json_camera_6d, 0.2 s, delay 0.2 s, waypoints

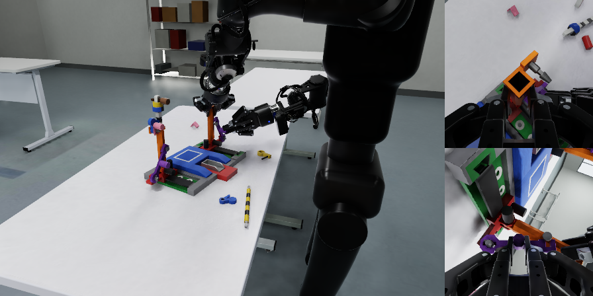R 16 -65 1126, -93 35 4, -27 -62 -73, 17. L -38 -120 1083, -16 39 91, 97 -10 21, 22. Camera 470, 0 -92 -40
{"right": {"position": [0.016, -0.065, 1.126], "rotation": [0.231, 0.697, -0.678, -0.269, -0.624, -0.733], "gripper": 0.017}, "left": {"position": [-0.038, -0.120, 1.083], "rotation": [-0.177, -0.915, 0.363, 0.972, -0.103, 0.213], "gripper": 0.022}}

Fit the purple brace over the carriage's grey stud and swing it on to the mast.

{"right": {"position": [0.016, -0.065, 1.126], "rotation": [0.232, 0.699, -0.677, -0.273, -0.621, -0.735], "gripper": 0.000}, "left": {"position": [-0.038, -0.120, 1.082], "rotation": [-0.177, -0.915, 0.362, 0.972, -0.104, 0.212], "gripper": 0.000}}
